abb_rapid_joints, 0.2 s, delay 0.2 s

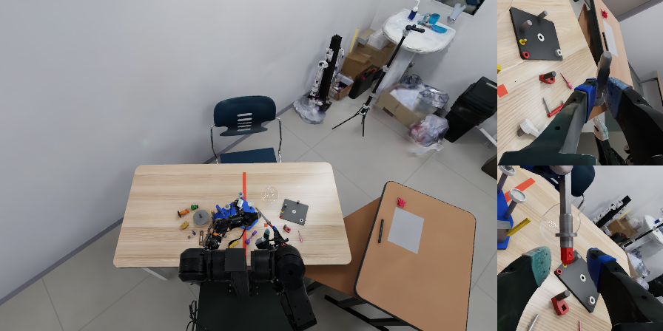R joints -45 13 -15 108 -37 -28 6, 213 -126 180, 99 5 -15, 14 -74 66, 30. L joints -4 -8 23 95 -68 -10 49, 270 -78 208, 33 -91 -24, -40 -37 84, 8. Camera -172 -30 1359, 53 0 -85, -1 -100 -1
T_ROB_R: MoveAbsJ [-45.4,13.4,-15.1,107.8,-36.7,-27.6,5.7], vmax, fine, tool0;
T_ROB_R: g_MoveTo 29.6;
T_ROB_L: MoveAbsJ [-4.0,-8.1,23.1,94.9,-68.0,-10.4,49.3], vmax, fine, tool0;
T_ROB_L: g_MoveTo 8.0;

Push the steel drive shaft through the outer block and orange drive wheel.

T_ROB_R: MoveAbsJ [-50.1,13.1,-14.7,108.7,-37.2,-29.2,7.3], vmax, fine, tool0;
T_ROB_R: g_MoveTo 30.8;
T_ROB_L: MoveAbsJ [-4.0,-8.1,23.0,94.9,-68.2,-10.5,49.5], vmax, fine, tool0;
T_ROB_L: g_MoveTo 0.0;
